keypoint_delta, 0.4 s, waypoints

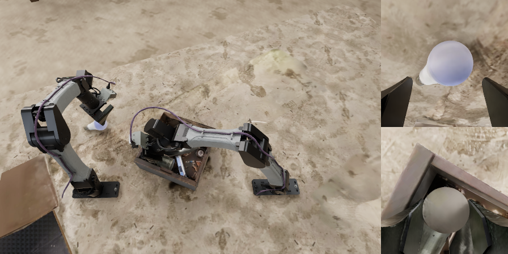R -189 819 290, -74 67 -8, -11 0 99, 51. L -473 843 488, 7 99 8, 76 0 -65, 86. Camera 919, -1 89 46, 100 1 0

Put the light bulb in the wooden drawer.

R504534502494498524500497480 L503543499493501485483500488
